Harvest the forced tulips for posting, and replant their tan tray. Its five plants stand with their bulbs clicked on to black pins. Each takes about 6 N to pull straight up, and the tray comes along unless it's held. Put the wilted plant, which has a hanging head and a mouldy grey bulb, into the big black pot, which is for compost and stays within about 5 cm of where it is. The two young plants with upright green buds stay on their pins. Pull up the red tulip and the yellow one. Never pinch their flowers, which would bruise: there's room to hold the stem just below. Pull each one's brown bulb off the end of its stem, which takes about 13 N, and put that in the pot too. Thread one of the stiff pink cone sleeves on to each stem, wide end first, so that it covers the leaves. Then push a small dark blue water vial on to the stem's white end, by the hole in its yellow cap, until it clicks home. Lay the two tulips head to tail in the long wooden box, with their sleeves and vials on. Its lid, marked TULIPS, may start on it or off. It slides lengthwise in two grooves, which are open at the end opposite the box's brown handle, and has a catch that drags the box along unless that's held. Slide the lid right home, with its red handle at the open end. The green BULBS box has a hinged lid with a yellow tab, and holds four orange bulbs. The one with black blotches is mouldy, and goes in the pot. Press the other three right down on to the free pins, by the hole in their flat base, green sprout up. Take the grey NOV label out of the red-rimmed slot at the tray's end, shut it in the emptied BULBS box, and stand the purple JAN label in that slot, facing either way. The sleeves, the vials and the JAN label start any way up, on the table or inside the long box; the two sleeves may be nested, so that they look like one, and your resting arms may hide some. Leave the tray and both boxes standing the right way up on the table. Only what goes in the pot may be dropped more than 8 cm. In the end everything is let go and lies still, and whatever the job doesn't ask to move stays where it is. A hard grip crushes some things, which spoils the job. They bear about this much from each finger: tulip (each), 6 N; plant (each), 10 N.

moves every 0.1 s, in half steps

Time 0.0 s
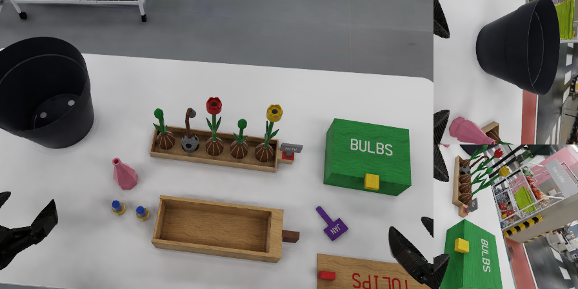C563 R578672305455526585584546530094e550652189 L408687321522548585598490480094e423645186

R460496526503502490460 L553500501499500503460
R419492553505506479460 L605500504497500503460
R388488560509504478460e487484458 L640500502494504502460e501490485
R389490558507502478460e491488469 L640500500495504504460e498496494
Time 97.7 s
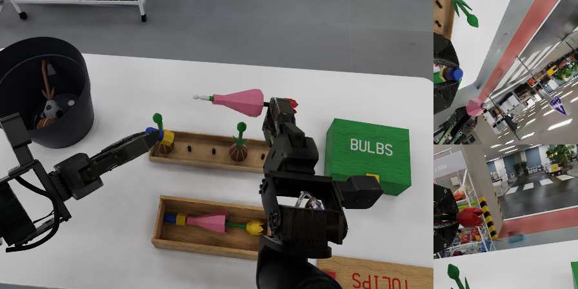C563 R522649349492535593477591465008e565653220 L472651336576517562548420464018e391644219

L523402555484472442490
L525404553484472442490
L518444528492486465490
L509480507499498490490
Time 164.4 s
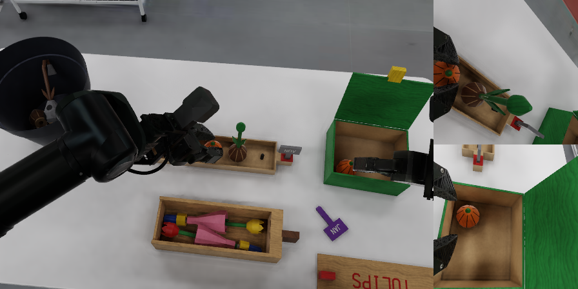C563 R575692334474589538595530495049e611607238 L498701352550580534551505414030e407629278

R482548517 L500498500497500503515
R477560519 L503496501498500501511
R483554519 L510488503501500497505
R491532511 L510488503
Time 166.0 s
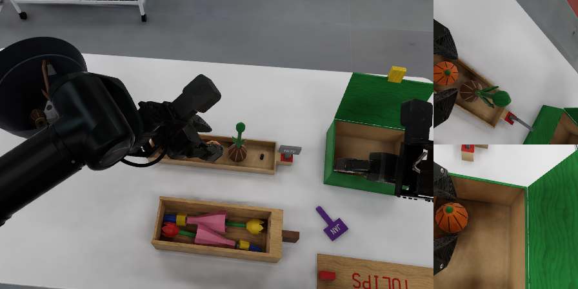C563 R571706339474589538595530495049e605614244 L498692351548581533551504414043e407627280

L505484507
L505486507
L505486507
L504488505
L504488505
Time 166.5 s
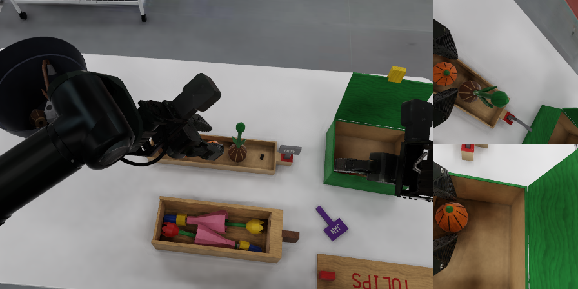C563 R571706339474589538595530495049e605614244 L498691351549581533551504414043e407627280

L504492505
L501494504
L501496502
hold
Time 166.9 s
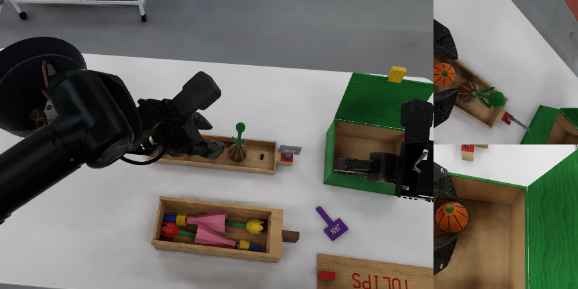C563 R571706339474589538595530495049e605614244 L498690351549580534551505414043e407626280

hold
hold
R500500500498500501460
R500500500498500501460
R498502501500500500460
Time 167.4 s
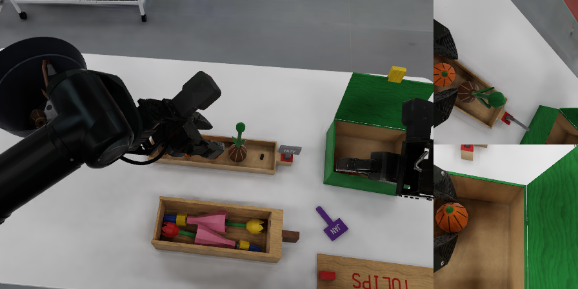C563 R571706339474589537595530495044e605614245 L498690351549580534551505414043e407626280

R496502499500500500460
R497502499500500500460
R502478499
R506454500
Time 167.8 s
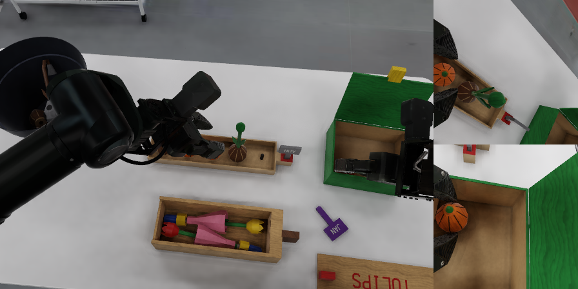C563 R570704339474589537595530495044e605613244 L498690351549580534551505414043e407626280

R514428504
R518418504
R494414502502492499490
R473414501502482499490
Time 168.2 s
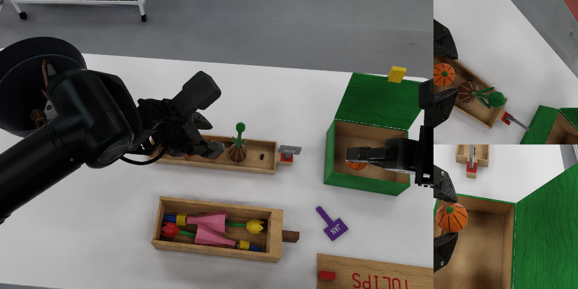C563 R570688338472589535595530499044e608608245 L498690351549580534551505414043e407626280

R432426500502466499490
R409436500502456499490
R389442498501452502490e466498561
R394442499502454499490e463490564
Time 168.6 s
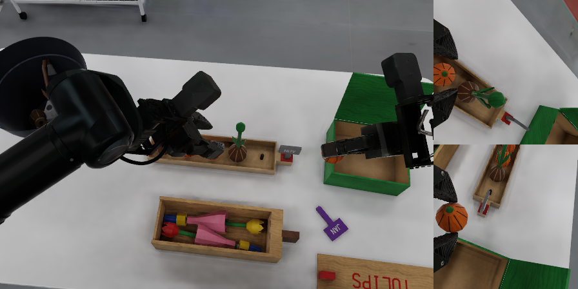C563 R552676336463589525591530528044e603605254 L498690351549580534551505414043e407626280

R392448501503450501490
R393458497503444501490
R408494498502438499490
R425528498504432499490
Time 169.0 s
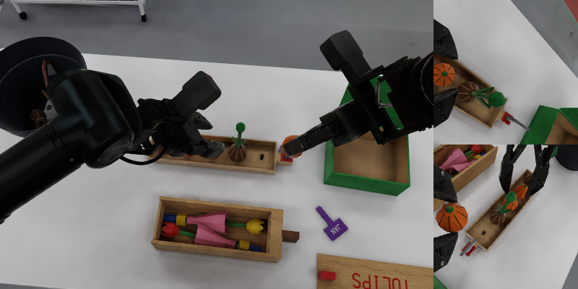C563 R532671336454588509572531562044e594601267 L498690351549580534551505414043e407626280

R447568495503426497490e459468548
R459594491501422496490e449484547
R477614489500424494490
R485614493500430494490
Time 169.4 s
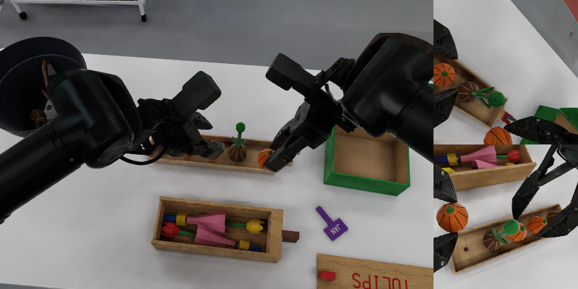C563 R523689335456588486529529591044e585600275 L498690351549580534551505414043e407626280

R497566497499462496490
R503524497499492496490
R505500502
hold
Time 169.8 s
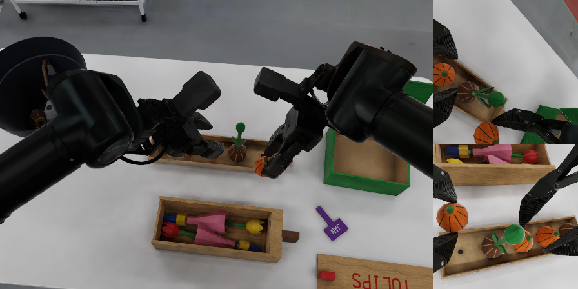C563 R522694335459589481520530593044e579602278 L498690351549580534551505414043e407626280

hold
R503500503
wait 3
R501508527503498501490
R501514546503494501490
R498516537
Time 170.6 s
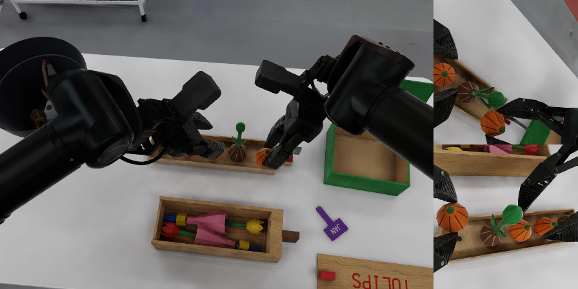C563 R523696341459589481518528594044e574603280 L498690351549580534551505414043e407626280

R497518528502496499490
R500518525
R498518520500498500490
R497516516500498500490
